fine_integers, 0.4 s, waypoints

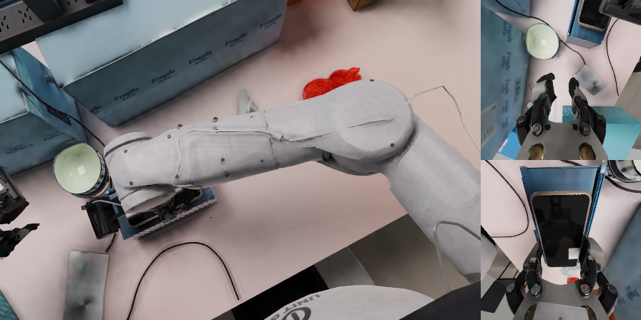R 376 123 119, 0 10 -99, 100 -5 -1, 75. L 429 343 208, 10 -43 -90, -97 -22 0, 26. Camera 238 11 919, 15 -8 -98, -46 -89 0
37609,12348,11896,-22161,-21155,-1101,7546,42943,34325,20773,22004,-17513,5088,2606

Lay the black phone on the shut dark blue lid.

37709,12644,11470,-22228,-21199,-1083,5456,42946,34330,20772,21995,-17518,5093,2560
